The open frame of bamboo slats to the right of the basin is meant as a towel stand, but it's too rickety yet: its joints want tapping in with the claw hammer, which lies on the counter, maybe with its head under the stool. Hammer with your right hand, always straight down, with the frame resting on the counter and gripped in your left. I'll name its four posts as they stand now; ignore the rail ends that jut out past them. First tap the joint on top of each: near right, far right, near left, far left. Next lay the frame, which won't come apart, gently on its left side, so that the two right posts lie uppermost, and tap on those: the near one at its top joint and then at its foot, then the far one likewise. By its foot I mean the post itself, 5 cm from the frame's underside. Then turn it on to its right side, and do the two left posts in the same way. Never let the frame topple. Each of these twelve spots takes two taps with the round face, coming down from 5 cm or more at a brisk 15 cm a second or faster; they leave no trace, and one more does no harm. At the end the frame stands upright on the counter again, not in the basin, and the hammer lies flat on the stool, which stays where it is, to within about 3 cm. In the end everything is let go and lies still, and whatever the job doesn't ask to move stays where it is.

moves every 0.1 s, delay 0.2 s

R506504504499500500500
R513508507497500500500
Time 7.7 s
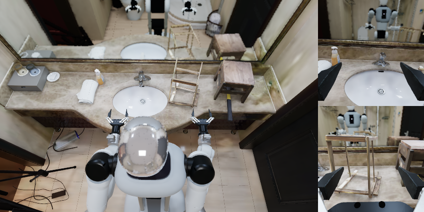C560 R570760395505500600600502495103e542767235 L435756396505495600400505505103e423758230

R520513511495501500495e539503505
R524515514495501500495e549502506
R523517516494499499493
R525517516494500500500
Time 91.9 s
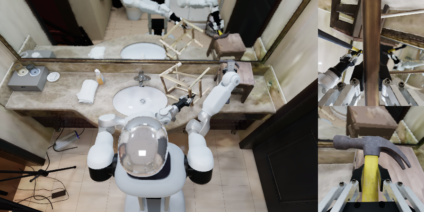C560 R635752476533558575594479474027e556746357 L567765427573515567567465435021e423750358

R520504518495506512490 L498464508490498488490
R524505520495507514490 L496457511490498486490
R522503521496506514490 L495461511489498486490
R511509518498503511490 L493466511489498486490
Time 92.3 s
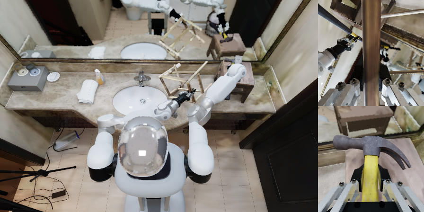C560 R645755481532567567593490466027e559725368 L566754430573514567562446443021e422751357

R501511516500500508490 L492468512489497485490
R496516509500499503490 L491473512490497485490
R495514504 L491475513490498485490
R496511503 L490480513489498485490
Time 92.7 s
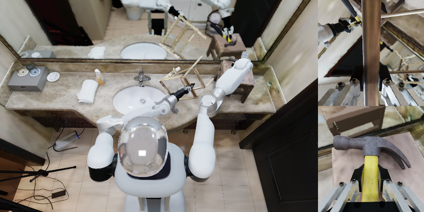C560 R649760486527572564592500461027e568709370 L563745435573512567551425458021e422754355

R496511502 L488483515490497485490
R496507502e500495501 L488489514490497485490
R496505502e500493501 L487492514490497485490e498505495
R493503503 L486496515490497485490e497505495
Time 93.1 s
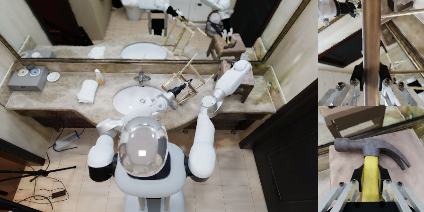C560 R650762485528572564592498461027e569710370 L559742440573509568535410474021e423758352

R493504503 L485500516491497486490
R494504503 L484505515490496486490
R494504503 L485505513491497486490
R495503502 L491500509495498490490
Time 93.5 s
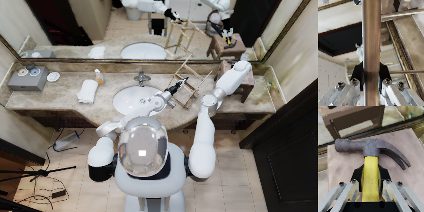C560 R650762486528572564592499461027e568708370 L552746446572505570514401493021e422761347

R495503501e500493501 L493500507497498494490e497499500
R495503501e500491501 L495498505498499494490e496497502
R495502502 L496499505499500496490
R497502501 L498498504
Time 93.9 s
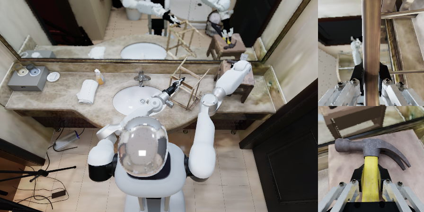C560 R649762486527571564592499462027e568707371 L549750448571504571505400501021e422764345

R497503501 L499498502
R498503500 L500499501
R498503500 L500499501
R498503500e501492501 L500500501e497495505
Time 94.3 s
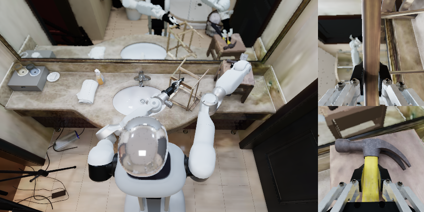C560 R649762486527571565592500462027e568706371 L549751449571503571503400501021e421764345

R498502500e501491501 L500503501e496495505
R498502500 L500503501
R498502500 L500503501
R498502500 L500503500
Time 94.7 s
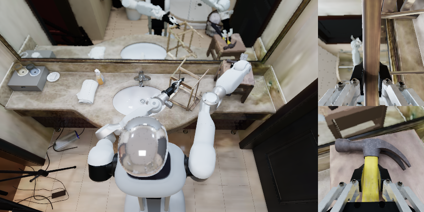C560 R649762486527571564592499462027e568704371 L549751449571501571502400500021e421763345

R499502499 L500503500
R499502499 L500503501
R499502500 L500503501
R499502500 L500503500
R499502500 L500503500
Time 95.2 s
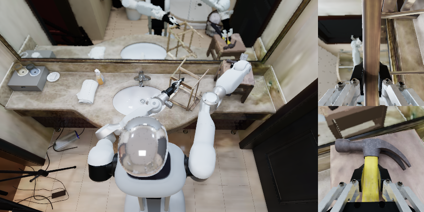C560 R649762486527571565593500462027e568704371 L549751449571501571502400500021e421763345

R499502499499500500529 L500502501500499500536
R499502499499500500529 L500501501500499500536
R499490497500500500524 L494500494500500501530
R501476494500500500508 L488495488501500500512
R500467488503501498507 L482495481
R498464483506501496506 L479494476e473500488
